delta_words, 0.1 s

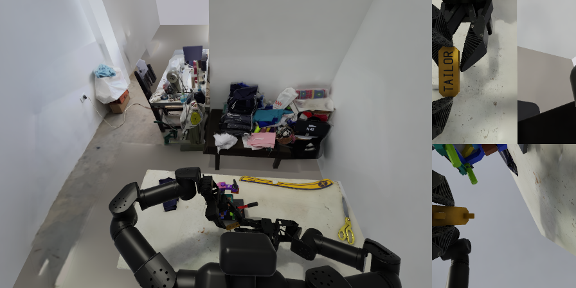R 104 1009 332, -100 2 8, -8 -44 -89, 27. L 91 1008 334, 47 78 -41, -88 45 -14, 67. Camera 1182, 1 77 63, 100 -1 0

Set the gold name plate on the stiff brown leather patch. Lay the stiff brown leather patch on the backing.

R tipaway 0 open 12 L close 14
